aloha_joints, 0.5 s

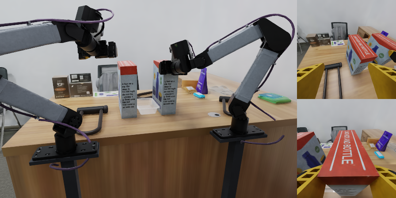R joints 58 70 38 12 55 17, 291 -125 241, 98 2 -19, 2 -100 -3, 75. L joints -51 40 51 -34 -35 -17, 223 204 321, 92 -24 -32, -23 -97 6, 93. Camera -604 174 372, 93 -20 -30, -21 -98 0
[-0.896, 0.694, 0.894, -0.598, -0.605, -0.297, 0.99, 1.005, 1.218, 0.672, 0.213, 0.959, 0.301, 0.80]

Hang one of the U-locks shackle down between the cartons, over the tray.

[-0.896, 0.694, 0.894, -0.598, -0.605, -0.297, 1.00, 1.005, 1.223, 0.667, 0.222, 0.962, 0.301, 1.00]
